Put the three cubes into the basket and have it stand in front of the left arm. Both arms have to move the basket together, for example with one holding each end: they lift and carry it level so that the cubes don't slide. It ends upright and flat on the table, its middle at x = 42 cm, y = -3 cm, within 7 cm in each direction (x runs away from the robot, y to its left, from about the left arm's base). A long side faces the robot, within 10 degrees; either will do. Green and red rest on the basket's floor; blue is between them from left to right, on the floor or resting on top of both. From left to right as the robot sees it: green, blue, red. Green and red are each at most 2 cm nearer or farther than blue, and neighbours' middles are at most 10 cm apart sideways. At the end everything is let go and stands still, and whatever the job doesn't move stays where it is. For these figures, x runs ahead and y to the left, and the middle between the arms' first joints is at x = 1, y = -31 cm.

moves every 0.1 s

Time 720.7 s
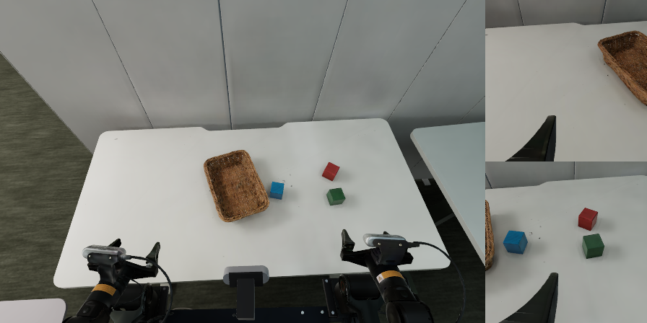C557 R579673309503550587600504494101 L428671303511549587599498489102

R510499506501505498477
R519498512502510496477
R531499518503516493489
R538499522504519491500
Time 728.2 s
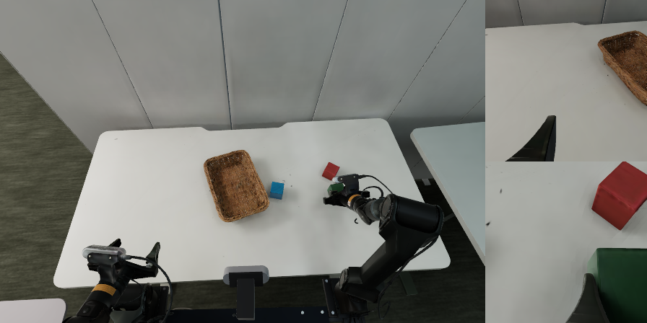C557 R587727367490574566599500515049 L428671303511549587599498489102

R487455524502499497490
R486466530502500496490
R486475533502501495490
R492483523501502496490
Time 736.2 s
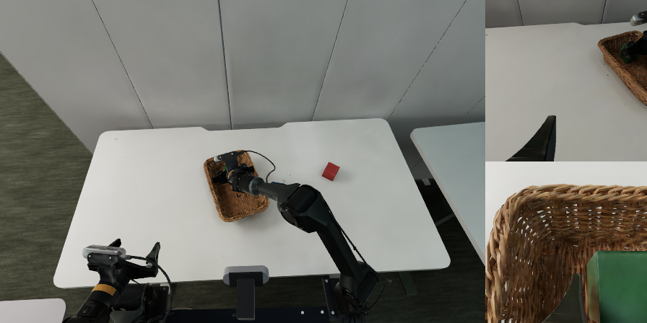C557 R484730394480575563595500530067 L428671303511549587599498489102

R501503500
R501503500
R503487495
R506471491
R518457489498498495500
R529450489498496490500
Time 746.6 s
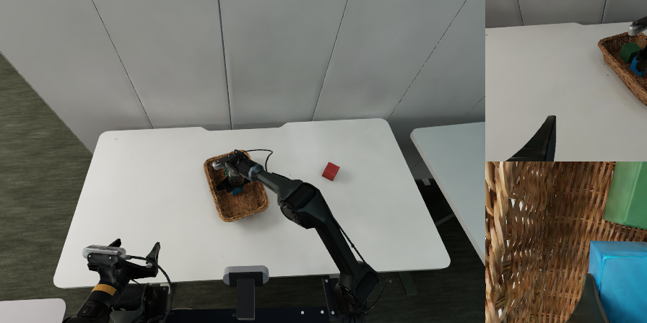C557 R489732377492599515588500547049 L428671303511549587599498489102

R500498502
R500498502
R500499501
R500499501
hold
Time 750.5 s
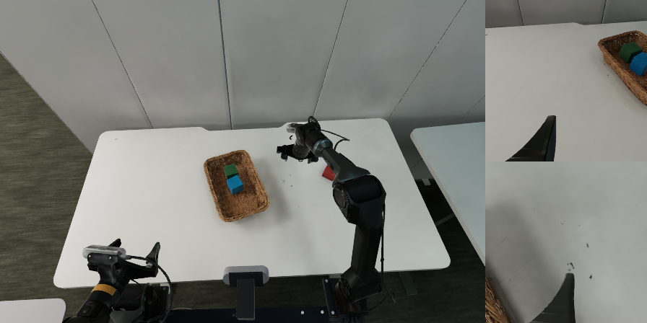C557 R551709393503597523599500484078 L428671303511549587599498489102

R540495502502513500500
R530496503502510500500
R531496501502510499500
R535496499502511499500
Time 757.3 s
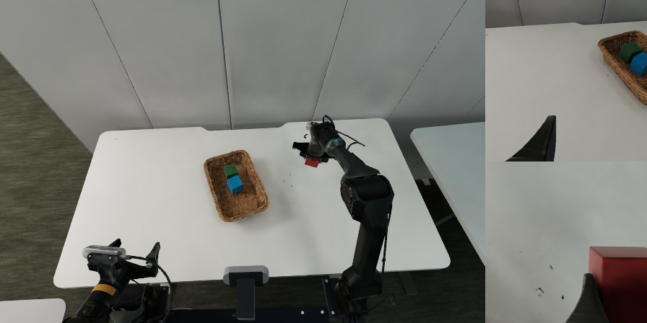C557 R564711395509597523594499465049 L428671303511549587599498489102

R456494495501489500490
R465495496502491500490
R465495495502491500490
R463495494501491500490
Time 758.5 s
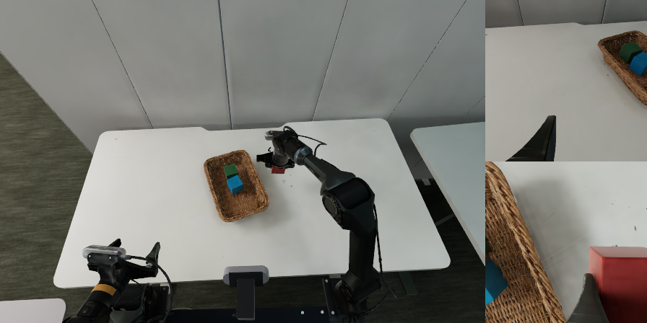C557 R530709386501597525600501495049 L428671303511549587599498489102

R460498483501489500490
R469498486501491500490
R469498485501491500490
R468499483501491499490
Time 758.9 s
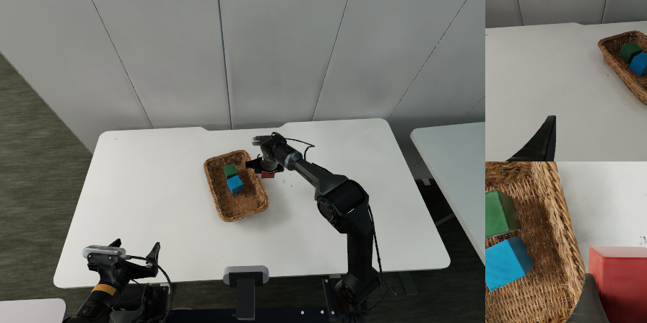C557 R519709381498597525600501505049 L428671303511549587599498489102

R462499479501489499490
R470499483501491500490
R471502482501492500490
R469505480501491500490
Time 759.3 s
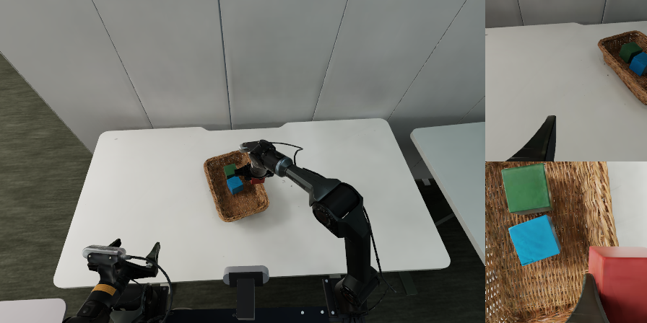C557 R510708376496597525599501514049 L428671303511549587599498489102

R464507476501489500490
R472507481501491500490
R475516483501492500490
R476524483501493500490
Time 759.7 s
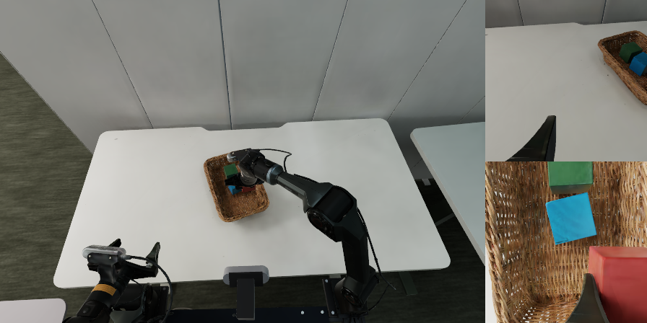C557 R501710369494597524597500523049 L428671303511549587599498489102

R474530481501492500490
R479523486501494500490
R486524492502496501490
R492524497502498501490
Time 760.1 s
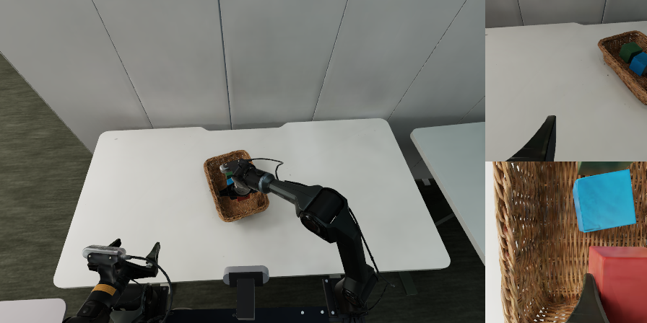C557 R496718364493597524596500529049 L428671303511549587599498489102

R495525498
R495523498
R495519498
R495515498
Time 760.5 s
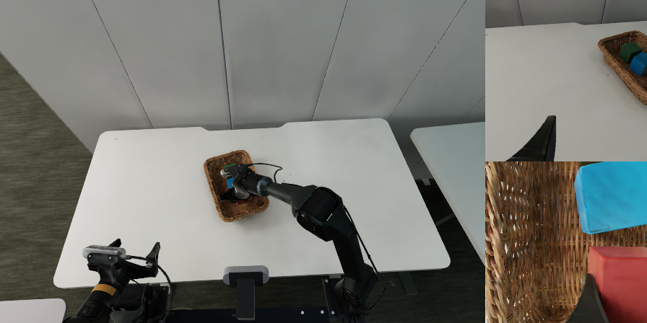C557 R496726364493597524596499529049 L428671303511549587599498489102

R495513498
R495511498
R495508497
R495508497
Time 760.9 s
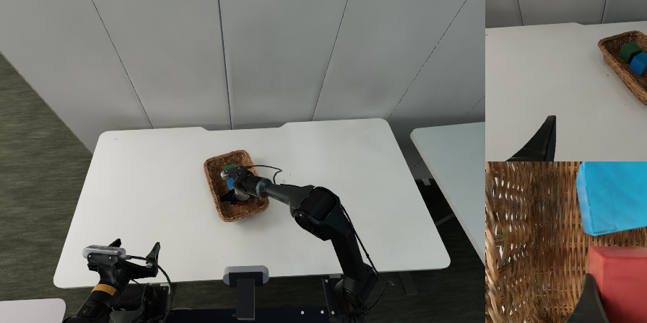C557 R495729364493597524596499529049 L428671303511549587599498489102

R496509498
R496510498
R496508498
R496505498
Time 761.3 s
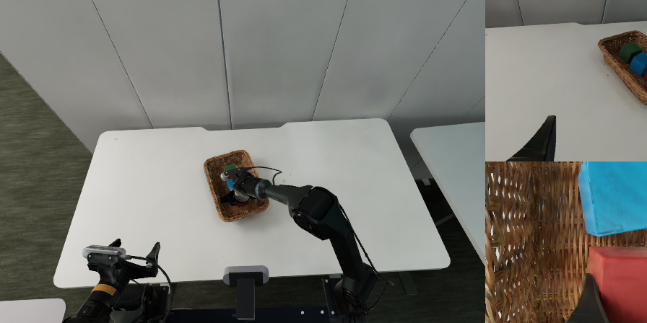C557 R495731363493597524596499529049 L428671303511549587599498489102

R496503498
R497502498
R496502498
R496502498
R497502498
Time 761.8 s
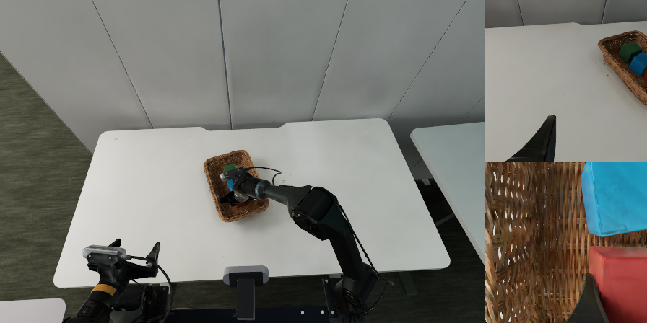C557 R495731363493597525595500530049 L428671303511549587599498489102

R498501498
hold
hold
hold
hold
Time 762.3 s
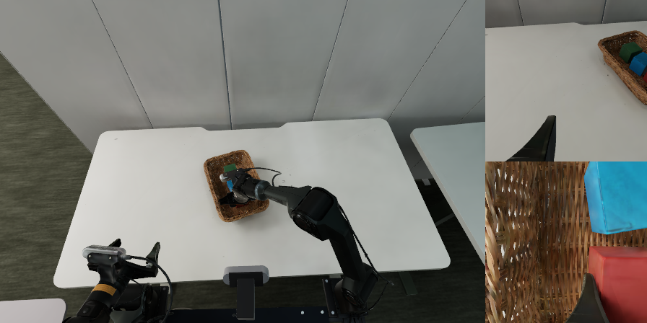C557 R494732363492596525595500530049 L428671303511549587599498489102

R500500500500499500520 L501502511498500498460
R500500500500499500520 L502505521496499496460
R501485499500499500516 L503510532494498494462
R502470497 L504514537492498493481
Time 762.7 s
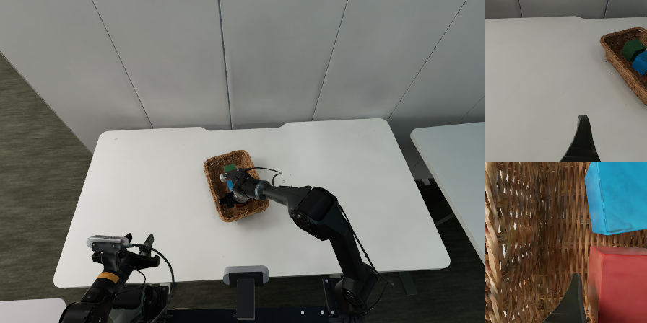C557 R494730363492596526595500531068 L428674310511553584599494491052

R502471497 L504510528495498494493
R504466491500495496500 L503511529494498494500
R506464485500491492500 L503514533492497495500
R506470486500491493500 L503512528494497495500
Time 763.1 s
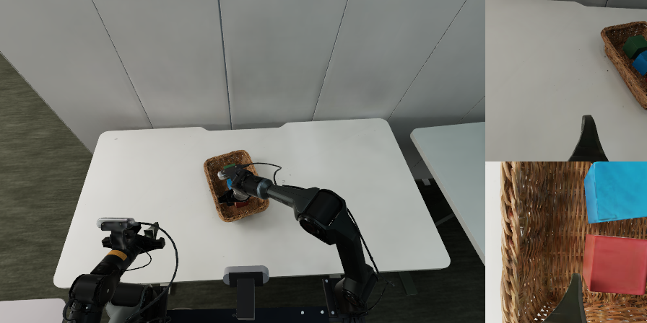C557 R495721360494596526593496536068 L429678319513560579599487494048

R508476486501489491500 L502512530494496496500
R511483486502486489500 L503515534492496495500
R510489488501488490500 L502512529494497496500
R511493487501487489480 L503511531494497496500
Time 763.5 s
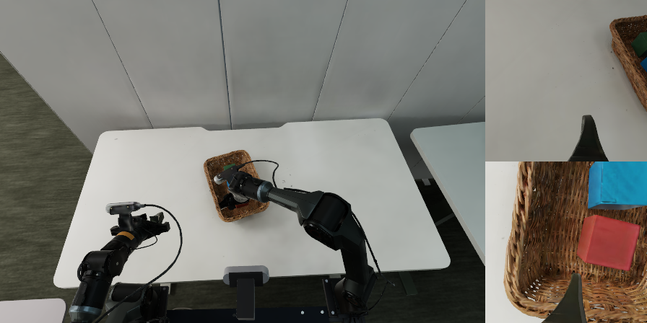C557 R496716357498596528587488548063 L430684328512568573598482500048

R513495486501486488480 L505512535493497496500
R511496489501489490491 L504508530494497496500
R511497489501488489500 L505508532494496496500
R513497488501487488500 L508510535493496495500
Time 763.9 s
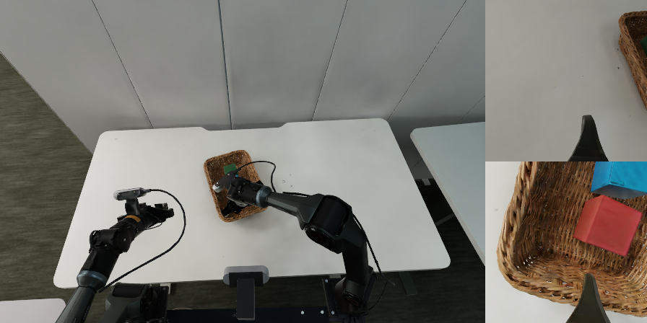C557 R498715353504596529577478560048 L431689338512574566598480505048

R512497490501489490500 L507508530494496496500
R512498490501488489500 L508508531494497496500
R512498491502486488500 L510511535492497496500
R510498492501489490500 L509508529494498497500
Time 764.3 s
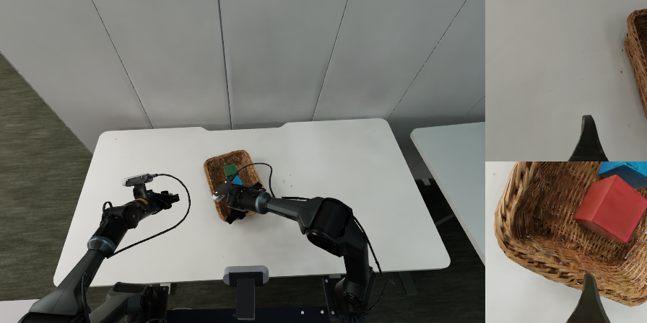C557 R500716350510594532565470570049 L432694348513580558597477510048

R511498492501488489500 L511509531493497496500
R512498492502486488500 L514510534491497495500
R511497493501489489500 L512508528493497496500
R510497493502488488500 L515510527491498495500
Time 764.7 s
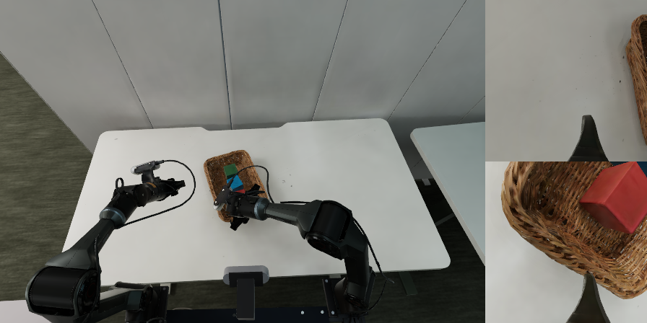C557 R502716348514592536551462577049 L435697358514585552595475516048

R511497493502487487500 L517512529489498495500
R511497494501489489500 L515510523491499496500
R511497495501489489500 L517510524490498496500
R511496495502487488500 L520510527489498495500
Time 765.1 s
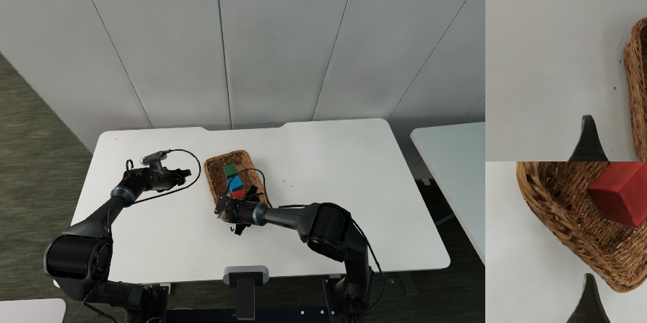C557 R503717346519590540535456583049 L439701367516589543594473520048

R510496495502490489500 L517508522490499496500
R510496495502489488500 L519506523490500496500
R511496495502487487500 L522505526489500496500
R511496496501490489500 L519503521491500496500
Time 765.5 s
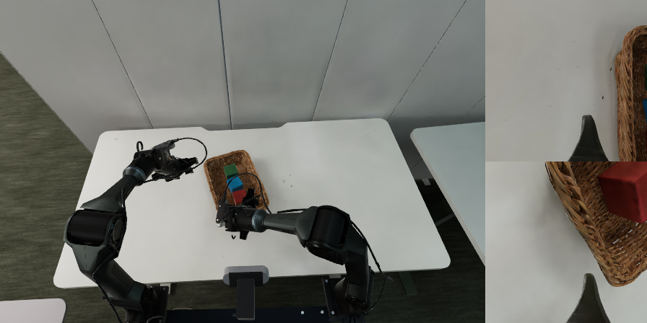C557 R505717344522587545518452586049 L445703377520592534593472524048

R511496497501489488500 L521506521490500496500
R510495497502487487500 L524508524489501496500
R509495497502490489500 L521507519491501497500
R509496498502490489500 L520511515490501497500
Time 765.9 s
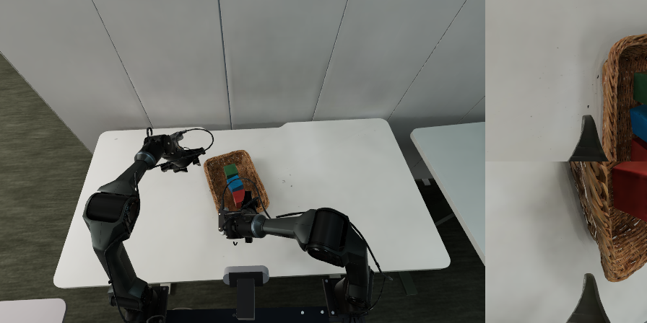C557 R506717343524584549500449586048 L450706385523594525592471526048

R509496499501490489500 L520514513490500498500
R509496499501490488500 L520515514490500498500
R508496499501494491500 L515510507492500498500
R508499500501496492500 L512510503494501499500
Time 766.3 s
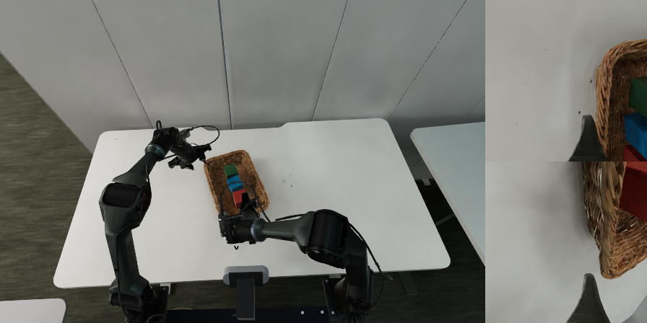C557 R506716342526581552487449585049 L455711390524596516592472529048

R508502501500497492500 L510510502495501499500
R508503501500497492500 L510511502495500499500
R508504501499497492500 L509510501495500500500
R508504500499497492500 L509509500496500500500
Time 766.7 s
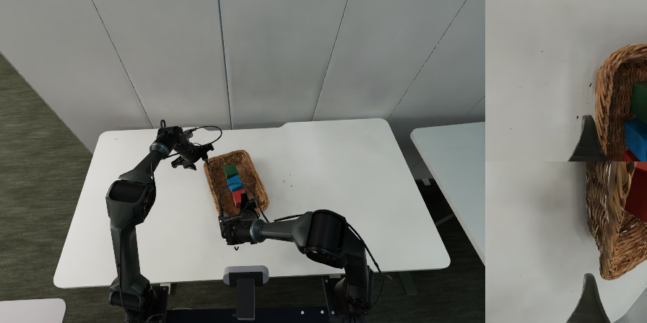C557 R507717343527580553482450585049 L456714392524596513592473530048

R508504500500498492500 L508507499496501500500
R507503501500498493500 L507507500497501500500
R507503501500498493500 L507507500497501500500
R507502501500499494500 L506506499
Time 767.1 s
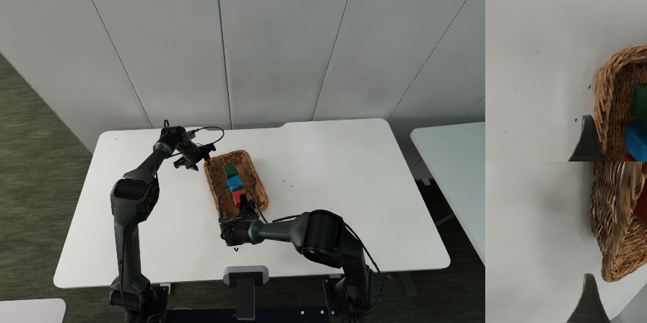C557 R507718343528579554477451584049 L458717392524596511592474530048

R507501500500500495500 L505503498
R507500500500500495500 L504501498
R507499500500501496500 L504499498
R507500500500501496500 L504499498
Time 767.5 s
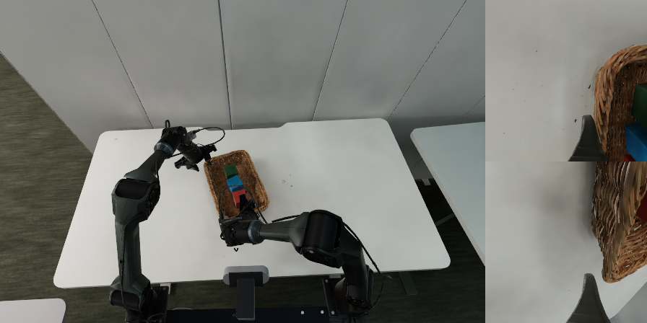C557 R507719343529579554476451584048 L458717392524597510592474530048

R507500500500501496500 L503500498
R505499500500501497500
R503499500
hold
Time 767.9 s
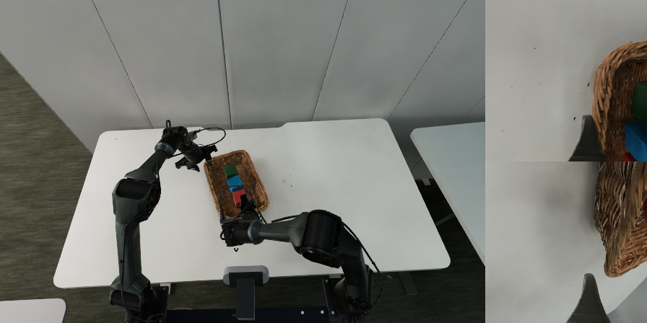C557 R509718343532578554475452584048 L459718392524597509592474530048

hold
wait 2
R500506506499500499500 L501507500
R501511511497500497500 L501514500
R503516514497500497500 L503521500
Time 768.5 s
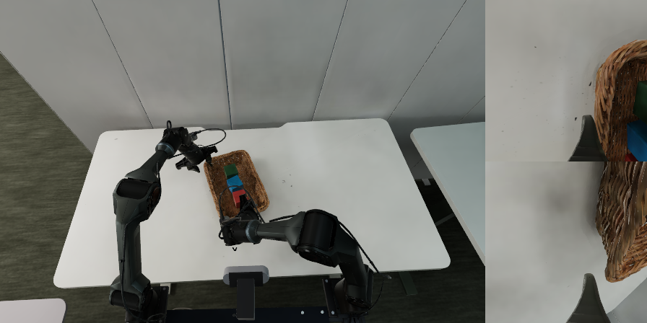C557 R509721344533578553473454584048 L459719391524597508592475530048

R504517515497500498500 L503523500
R502515513 L504521501
R499513511499500501500 L504517502
R498511510 L504514503
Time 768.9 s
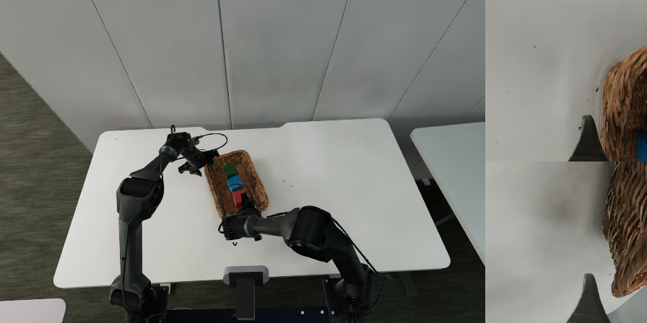C557 R511725347537578551472457586048 L460726391524597508592475531048

R499510509499499501500 L503512503
R499509508 L503511502
R499508508 L502511502
R498507508 L502510502
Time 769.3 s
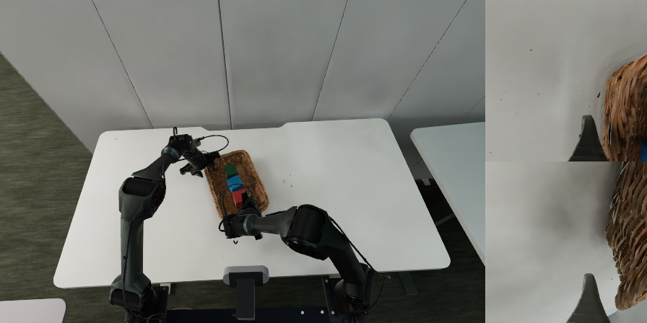C557 R511728349537578550471458586048 L461729391524597508592475531048

R498506507 L502508501
R498505506 L502507501
R497504505500500502460 L501505501501500499460
R497502504500500502460 L501504501501500499460
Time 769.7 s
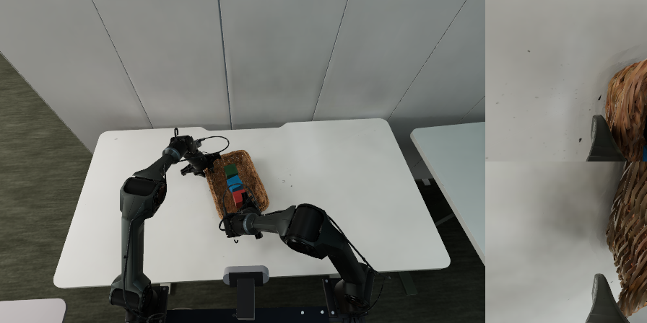C557 R511729350537578550471458586023 L461730391524597508592475531024

R497502503500500502468 L500503501501500500468
R498501503500500502486 L500502501501500500485
R498501503500500503487 L500502501500498500486
R498501502500500503487 L500502501500498500486
R498501502 L500502501
R499500502 L500502501
L500502501
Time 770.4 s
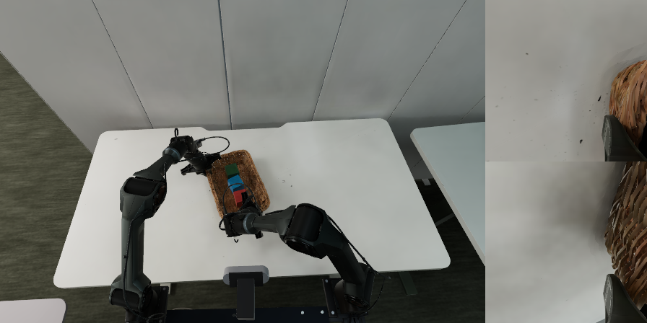C557 R511729350537578550470459586014 L461730392524597508592475529015

hold
hold
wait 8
R499494500 L500494500
R500488499500500500490 L500488499
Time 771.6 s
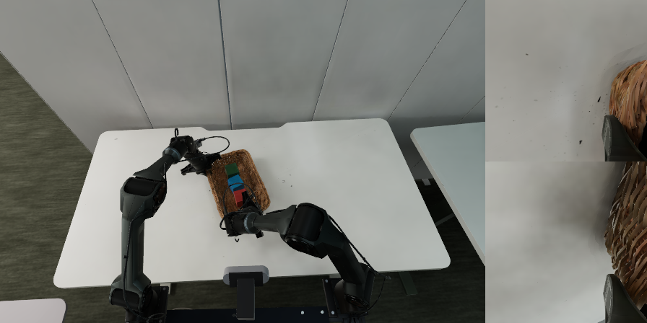C557 R512729351536578550470459586014 L461730392524597508592475529015

R499481501500498500490 L495481497500498500490
R497473503500496499490 L491474494500496500490
R492470506501491499490 L480471490500491499490
R489469511502487499490 L472470487500488499490
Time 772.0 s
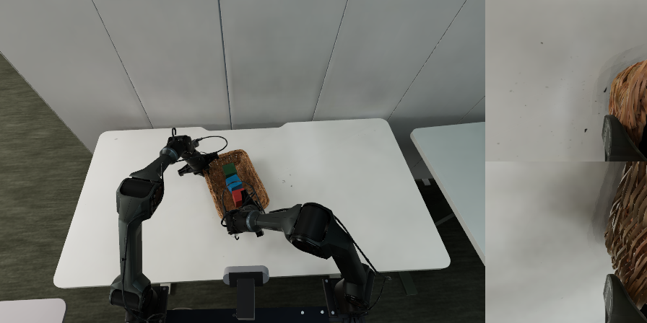C557 R510726351532580550466461586014 L458727389522597508591477535015

R484474516503483499490 L466475483501484498490
R481480519504481499490 L463481482502482498490
R484484519504483498490 L468485485502484498490
R483485521504483498490 L469487485502484498490
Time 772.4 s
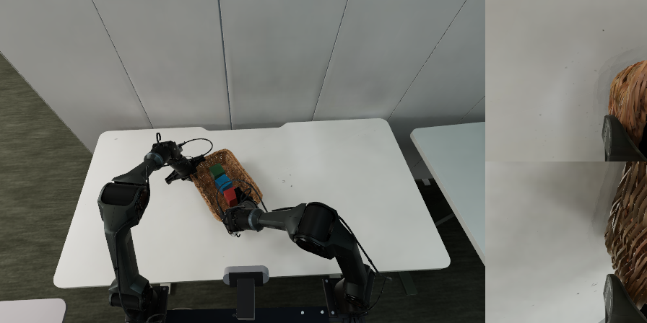C557 R505724354523581554453461579014 L447724383520597511584477549015

R480485522504482498490 L467487484502482498490
R482485520504484498490 L473487486502485498490
R479485522505483499490 L472488485502484498490
R476486525505481499490 L469489483502482498490
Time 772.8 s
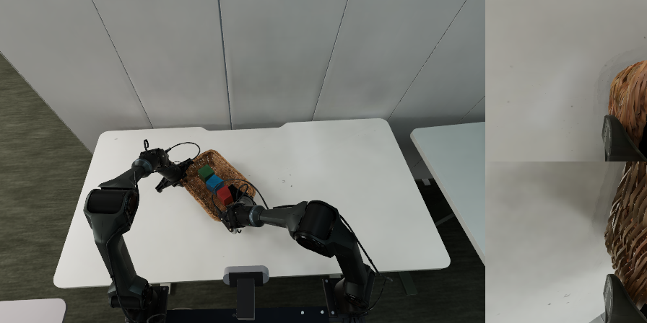C557 R500723359512581558438461568014 L437724376517597515573477565015

R480487522504484498490 L475490486502485498490
R476487523504482499490 L473490484502483499490
R471486525504480499490 L470490481502481499490
R476487520504484499490 L477490485502485499490
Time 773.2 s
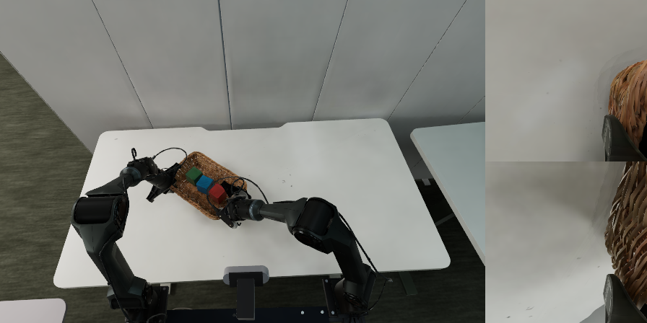C557 R493723365501581559426461555014 L428724370514597518559477578015

R472487522504483499490 L476490484502484499490
R468487525504481499490 L472491481502481499490
R460486528504478500490 L469491478502478499490
R457487527504477500490 L469492476502478499490
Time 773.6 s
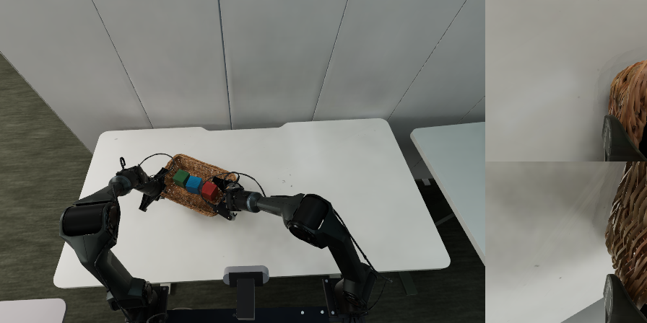C557 R484722373489580559416460538014 L419723363510597522541476588015

R468488519503484500490 L479492483502485499490
R468488517503484500490 L481492484501485499490
R464488519502483501490 L479492483501484499490
R467489516502484501490 L482492485501486499490
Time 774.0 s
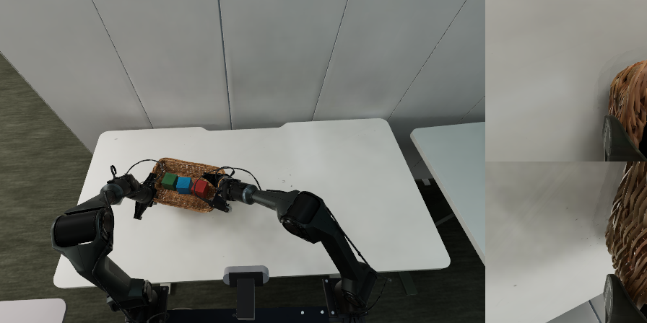C557 R474722379478580556411461521014 L412723358506597523523476594015

R465491516502484501490 L482494485501485499490
R463494516502484501490 L483497485501485500490
R466494513502485501490 L485497487501487500490
R470498510502487501490 L488500489501489500490
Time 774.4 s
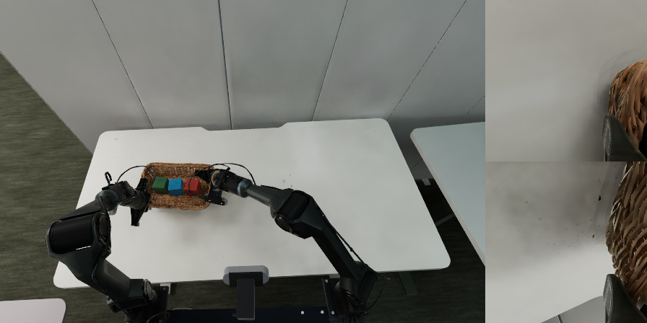C557 R466724384471580552408461508014 L408724353502597523509476597015

R474500507501489501490 L490503492502492500490
R476500506501491501490 L491503493502493500490
R481499502501493501490 L493501495501495500490
R486500500501495501490 L496502497
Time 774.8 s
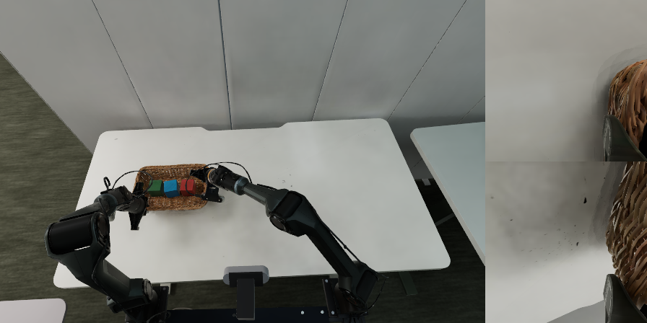C557 R460727387465580550408460499014 L405727351499597524500476597015

R489501499500496501490 L497504498
R489502498500496501490 L497505499501499500490
R489501499501496501490 L497504499
R490498499501497501490 L497502500501499500490
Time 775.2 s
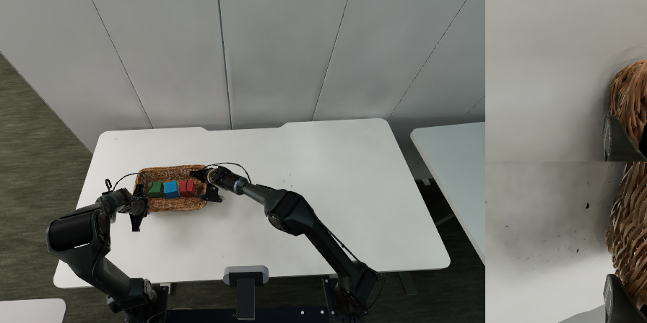C557 R459729388464579549408460497014 L404729351499597525498475597015

R491501497 L498504499
R492503496 L498506499
R492503494 L498505498
R493503493 L499503497
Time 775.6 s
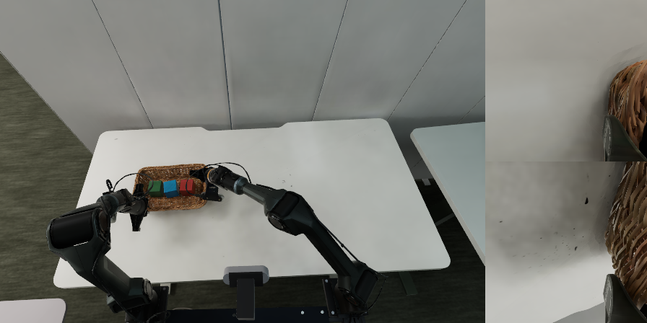C557 R458729389463579550409460496014 L404730352498596526498474596015

R493502492 L500503495
R493502492 L500502495
R493502492 L500502495
R493502492 L500502495
R494502492 L500502495
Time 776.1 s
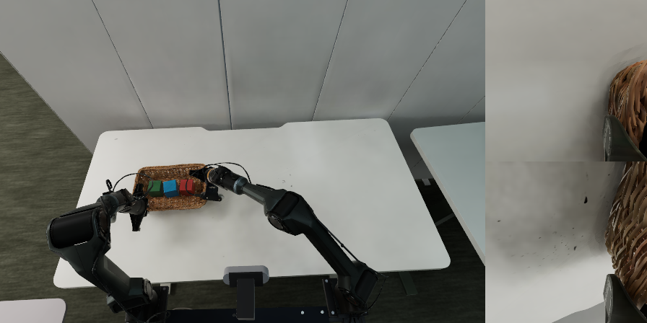C557 R458729389463578550409459496014 L404730352498596527498473596015

R494502492 L500502495
R495502493 L501502495
R496502494 L501501496
R497502494 L501501497
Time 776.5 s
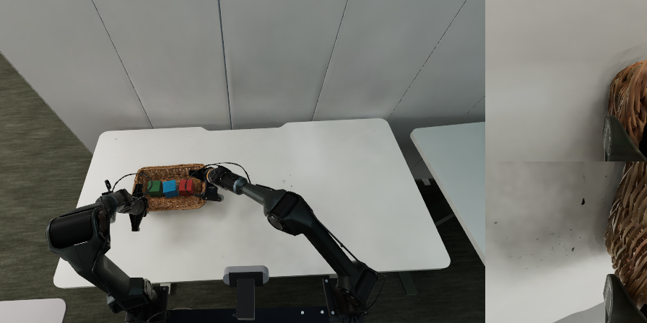C557 R457729389462578549409459495014 L403730352498596527498473596015

R497502494 L501501497
R497502495 L502501497
R498502495 L502501497
R498502496 L502501498
R498501496 L502501497
R498502496500499500534 L502501497499500499534
R498501496500499500534 L502501498499500499534
R501501499501498498525 L501499500500501500525
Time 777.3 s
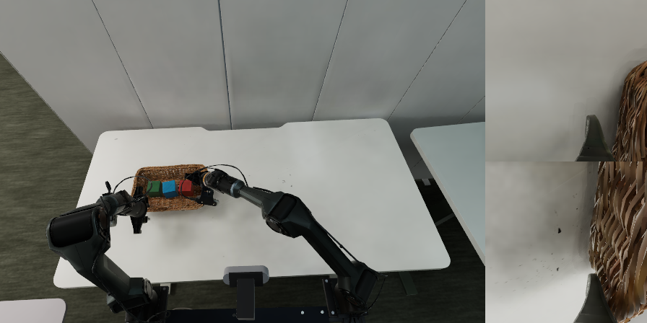C557 R453729383460579546411455499045 L404732349500597523493477597045

R511501511504498496505 L498496505502504502506
R515501516504499496500 L497495506503505503500
R513500514504499496500 L497495506503504503500
R510499512503499497500 L497496506503503502500
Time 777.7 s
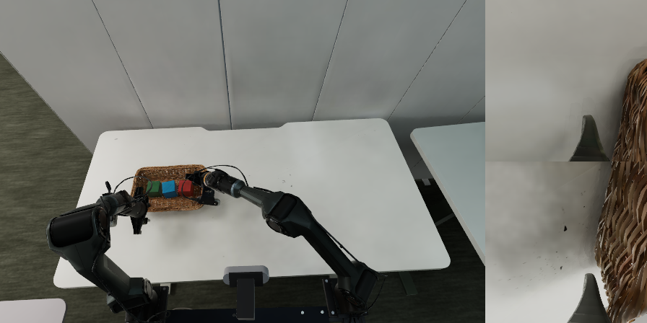C557 R455730385461579547410458497048 L405732349500597523494477597048

R512485501 L498480502503502502500
R515471492 L498463497502502501500
R516452486 L499447491
R514439485 L500439486
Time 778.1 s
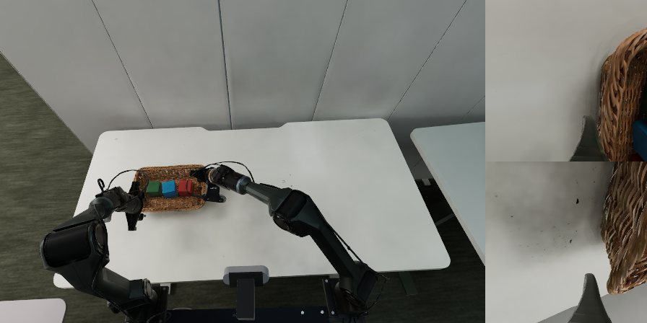C557 R461720384462579548409459496048 L404719349499596527498473596048

R509455489 L500458489
R504479491 L500479492
R501499492 L499495495
R501508492497501498500 L498499498
